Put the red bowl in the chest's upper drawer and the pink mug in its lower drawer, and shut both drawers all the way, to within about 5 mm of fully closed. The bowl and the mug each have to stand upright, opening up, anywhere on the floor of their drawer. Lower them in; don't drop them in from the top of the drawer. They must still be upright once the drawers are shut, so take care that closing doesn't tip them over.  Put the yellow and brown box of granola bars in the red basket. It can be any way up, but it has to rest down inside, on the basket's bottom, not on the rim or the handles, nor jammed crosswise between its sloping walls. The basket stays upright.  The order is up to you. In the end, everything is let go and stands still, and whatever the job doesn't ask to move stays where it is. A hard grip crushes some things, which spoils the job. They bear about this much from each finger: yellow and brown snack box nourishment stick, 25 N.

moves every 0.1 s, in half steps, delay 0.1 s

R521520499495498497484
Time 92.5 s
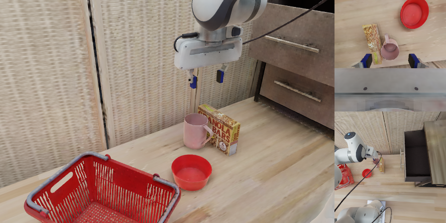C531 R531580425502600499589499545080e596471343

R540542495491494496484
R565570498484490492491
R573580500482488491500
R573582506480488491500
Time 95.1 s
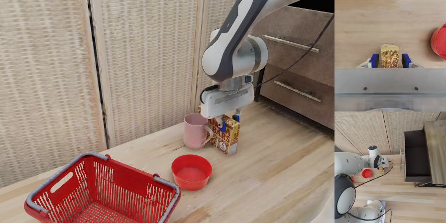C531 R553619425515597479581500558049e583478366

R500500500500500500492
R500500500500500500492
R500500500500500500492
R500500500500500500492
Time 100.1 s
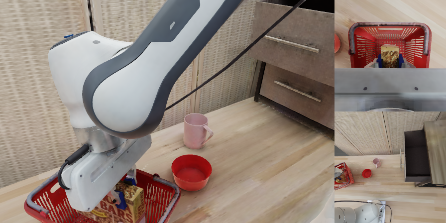C531 R485604336524597488544500590026e568478344

R500556500
R499536502
R499520502
R498522499
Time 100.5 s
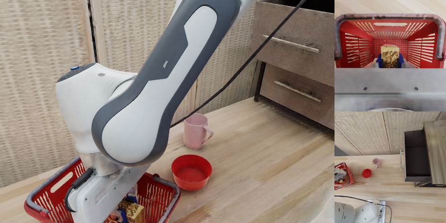C531 R485615336523597489544500590026e561482348

R499518502
R499506502
hold
hold
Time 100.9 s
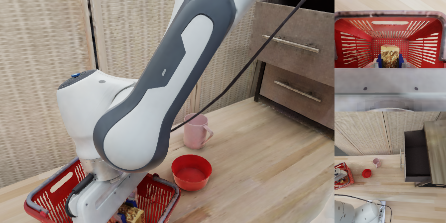C531 R485618336523597489544500590026e559483348

hold
R500500500500500500527
R500500500500498500527
R500500500500498500517
hold
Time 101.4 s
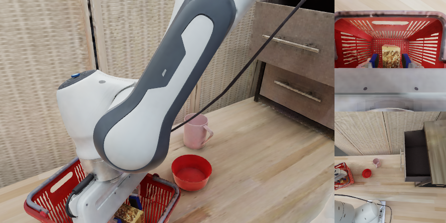C531 R485618336523597489543500590051e559483348

hold
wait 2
R500472500
R500444500
R507412508
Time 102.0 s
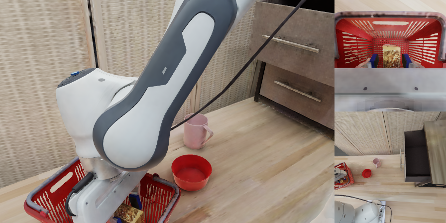C531 R484613336523597489543500590052e563481347

R516404512500498500500
R539418539499492502495
R556432554499488502495
R576442574498486504492
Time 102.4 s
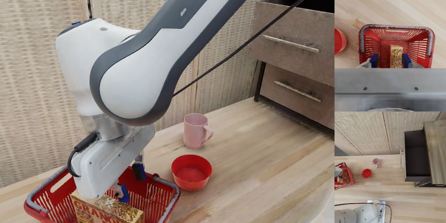C531 R489597341523597490539500592049e576475341

R581442581497484505495
R586440585499484506500
R586442585500484504500
R583442582498484504500
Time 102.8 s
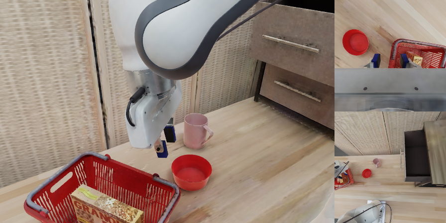C531 R508583361520598493527502596044e597472332

R582440583498482504500
R583440586500482504500
R583440586500482504500
R584442584500484504500
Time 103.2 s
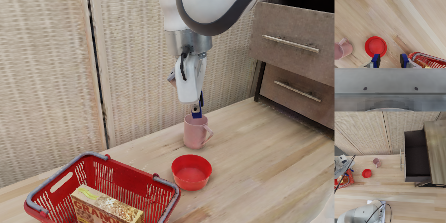C531 R524570378518598495514503599044e611473324

R583442586500484504500
R584442584500482504500
R584442584500482504500
R583440586500482504500
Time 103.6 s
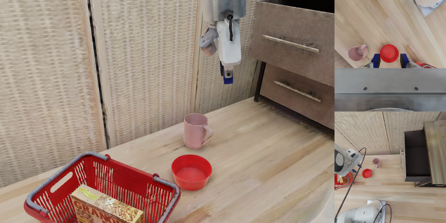C531 R539560394515599496503503600044e620475320

R581440585501482503500
R581442585499482502500
R583442586498482504500
R584446589500482504500
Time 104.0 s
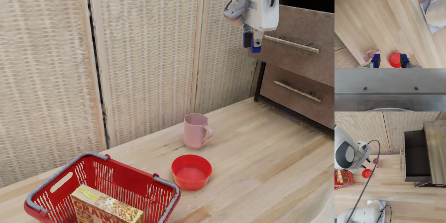C531 R556547411513599498490503599044e623476319

R583450591500480504500
R580454592498480504500
R584454593498480504500
R585456596500478504500
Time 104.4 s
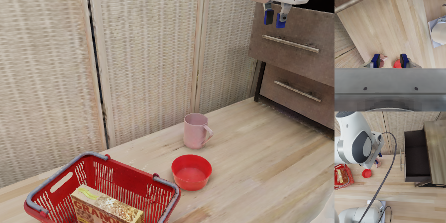C531 R576536432508600500474503596044e623475324

R584460593499476506500
R583464595497476505500
R582464597497476505500
R577466594499476506500
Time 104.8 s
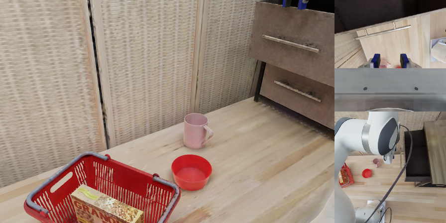C531 R592529449505600500459502591044e620474333

R577468590499476506500
R559488568498482504500
R541504553498488504500
R518540528499492502500
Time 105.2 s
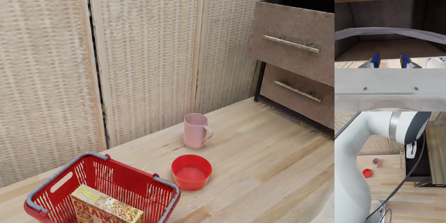C531 R607525466501600500445501583044e612472345

R512562517
R497570501
R490560498
R473530483
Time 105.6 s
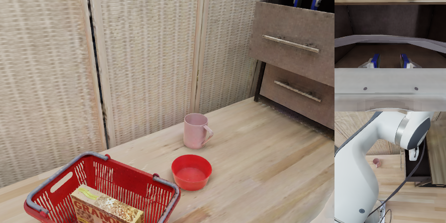C531 R607536467500600500444501583044e611472347

R457512470
R443498462
R444500460
R437502456
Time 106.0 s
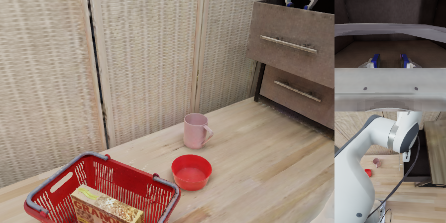C531 R599539462500600500444500583044e614472343

R435500456
R450500465
R464500474
R482500487
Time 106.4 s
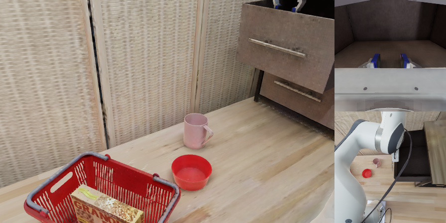C531 R588539454500600500444500583044e617473338

R492500494
hold
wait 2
R499472497
R500444500
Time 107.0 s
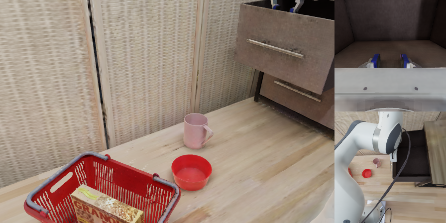C531 R587538453500600500444500583044e617473337

R498428495
R493438492
R473470474
R457490460
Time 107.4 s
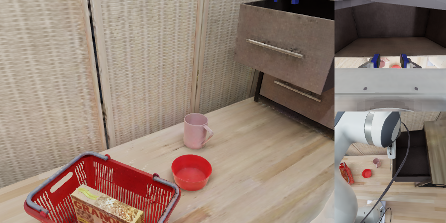C531 R584525451500600500444500583044e618473336

R435530445496504498500
R427556443493510497500
R418582445491512496500
R418590450493510497500
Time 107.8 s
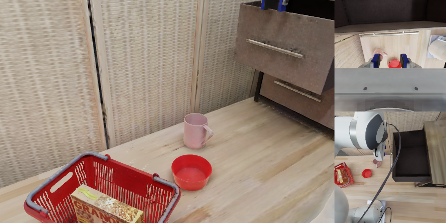C531 R569535439503600495449506586044e619473333

R422596454493510497500
R423598457493510497500
R424600459495510497500
R427602463495510497500
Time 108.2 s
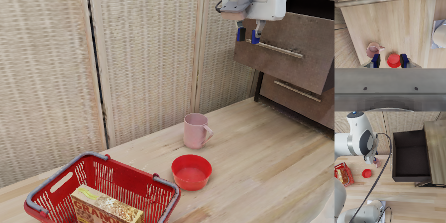C531 R555553429505599490454511588044e615472336

R430608465495508497500
R431610467495508497500
R432612470495508497500
R434612471496508498500
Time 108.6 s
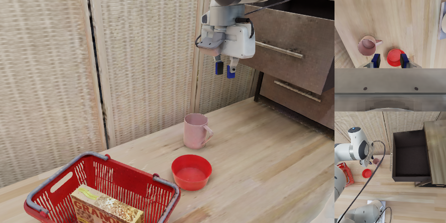C531 R541575421507599485460517590044e604471343

R435614473496506500500
R438616473496506500500
R438614473495506497500
R436614472496506498500
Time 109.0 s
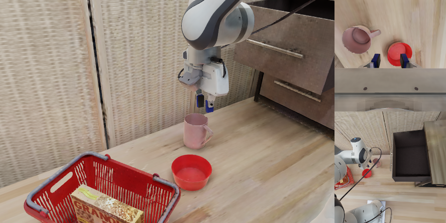C531 R528598414507598481465521591044e588474352

R439608469
R448606469499504502500
R463578476
R472556484
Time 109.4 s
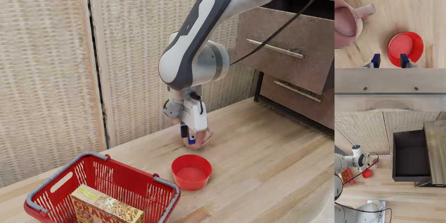C531 R516622406508597479468523592044e570480360

R487520496
R497506501
R502500505
R502502505
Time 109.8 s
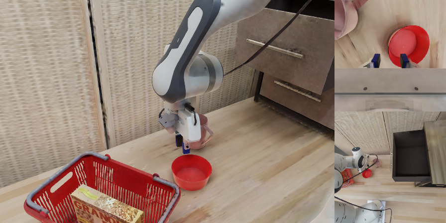C531 R514625404507597479468522592044e565483361

R502502505
hold
hold
hold
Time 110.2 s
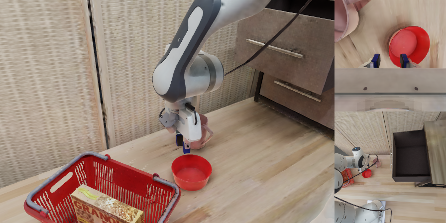C531 R514625405507597479468522592044e565483362

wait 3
R502518496
R503536493
R505552489
R503550488
R502538492
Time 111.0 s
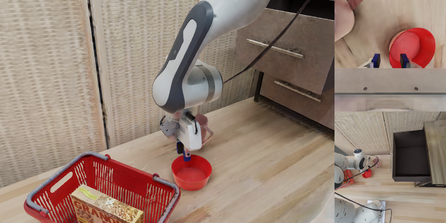C531 R515634403507597479468522592044e561486364

R502532492
R500518496500500500460
R498506499500500500460
R497496501500500500471
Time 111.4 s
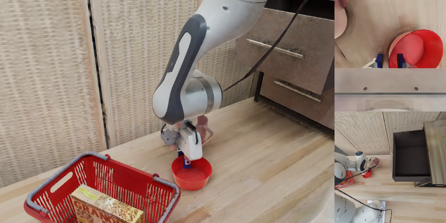C531 R516638402507597479468522592020e558489366

R500496500498500499491
hold
hold
hold
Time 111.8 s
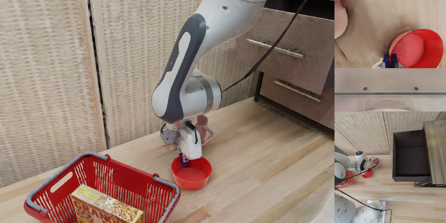C531 R516638403508597479468523592003e558489366

R499474497
R499448497
R501430498
R504432500
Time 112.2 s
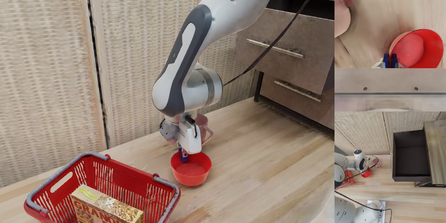C531 R515631403507597478468523592003e561486364

R504466500
R503490499
R501508498
R500504500
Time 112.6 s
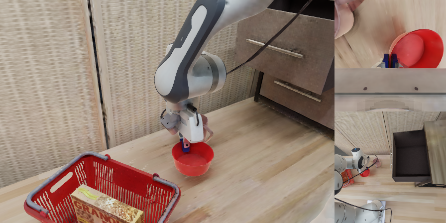C531 R516624402508597478468523592003e567482361

hold
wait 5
R522478515
R541454531
R565418549
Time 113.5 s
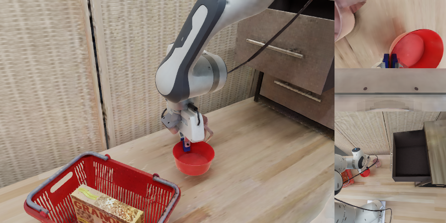C531 R519621405507597478468523592003e571480359

R571402551
R567394550
R560392546
R552388545
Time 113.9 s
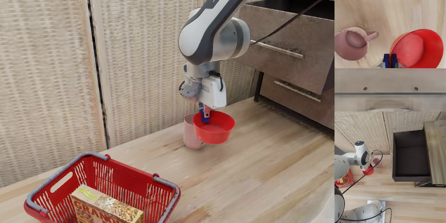C531 R532599416507597478468523592003e588474353

R548382543
R548382543
R548384543
R547384545
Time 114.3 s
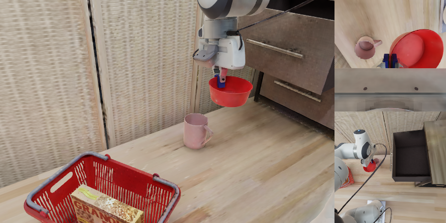C531 R541578423507597478468523592003e599471347

R547384545
R547384545
R548384543
R546382542
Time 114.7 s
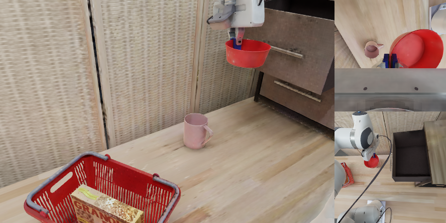C531 R551554432507597478468523592003e605471343

R547382545
R556390549
R565398553
R583420559
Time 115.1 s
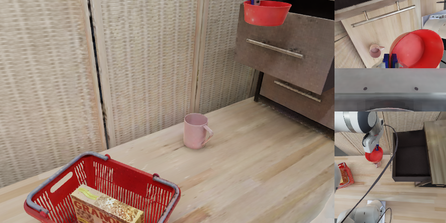C531 R564527442507597479468522592003e605471345

R594432563
R609462565
R612478567
R610508561
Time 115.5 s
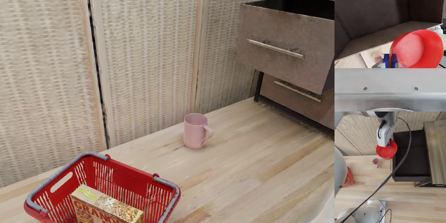C531 R585518455507597479468523592003e602472351

R604524556
R584558542
R568578535
R547602522
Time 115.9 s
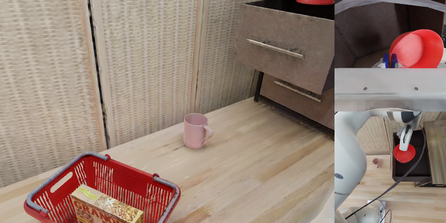C531 R602525463507597478468523592003e601473357

R536610517
R523610511
R514604509
R506596507
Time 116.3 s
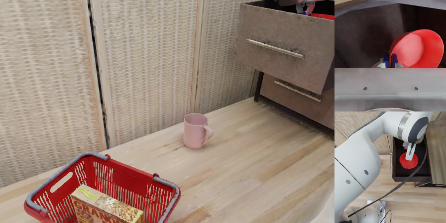C531 R609547465507597478468523592003e600474360

R502596505
R501588503
R501580503
R500554504
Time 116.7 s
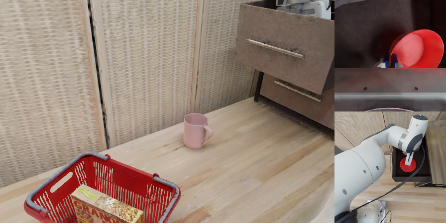C531 R609566466508597478468523592003e598475363

R502536505
R502524505
R501524503
R501518503
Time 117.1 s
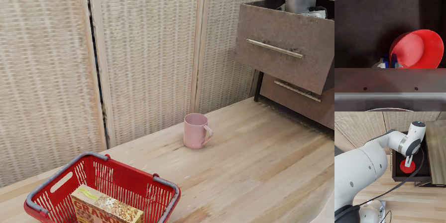C531 R610574466507597478468523592003e597476366

R501508503
hold
hold
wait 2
R499500502502500501524
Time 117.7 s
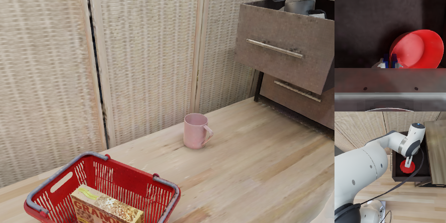C531 R610575466507597478468523592003e596476366

R499500502500500500524
R500500500500500500517
hold
hold
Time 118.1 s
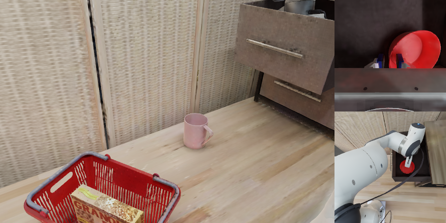C531 R610575466507597479468523592025e596476366

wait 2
R499472506
R497446512
R496404509
R497388501
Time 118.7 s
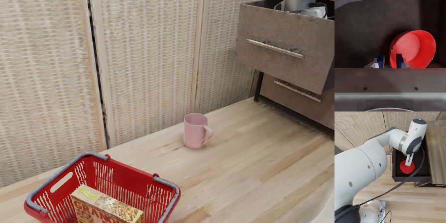C531 R609565468507597479467522592025e598475364

R497376488501500498500
R494376480
R472388462506496492500
R453398451512492488500
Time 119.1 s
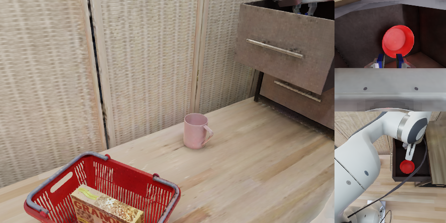C531 R607539465509598481467521592025e603473354

R429420435520486481500
R426436432524484478500
R415470431529480472500
R404492432535478468500
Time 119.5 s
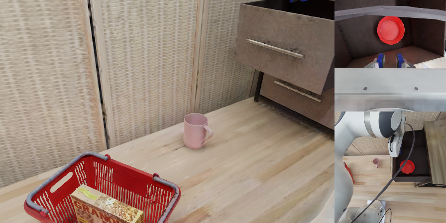C531 R594525453523597497459513590025e610472340

R415514442534480470500
R432516452529482476500
R465536481519486483500
R478552496515490487500
